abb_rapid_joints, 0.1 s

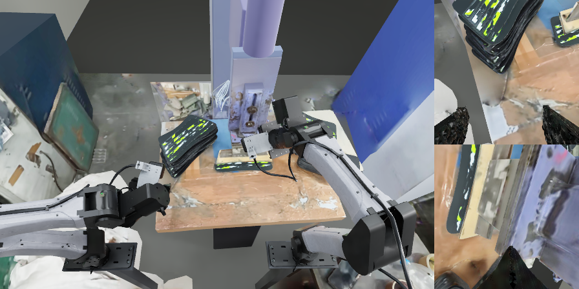R joints 18 70 62 -46 -4 -93, 302 -197 187, 52 25 -82, 76 30 58, 0. L joints -74 55 40 -44 -40 -47, 168 124 149, 73 -20 -66, -27 -96 -1, 62. Camera -176 -43 853, 57 -1 -82, -1 -100 0
T_ROB_R: MoveAbsJ [18.2,70.4,62.0,-46.5,-4.3,-93.4], vmax, fine, tool0;
T_ROB_R: g_MoveTo 0.0;
T_ROB_L: MoveAbsJ [-74.2,55.2,40.2,-44.4,-40.4,-47.3], vmax, fine, tool0;
T_ROB_L: g_MoveTo 61.9;

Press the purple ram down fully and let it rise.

T_ROB_R: MoveAbsJ [17.4,71.9,64.8,-44.6,-7.5,-94.7], vmax, fine, tool0;
T_ROB_L: g_MoveTo 61.1;
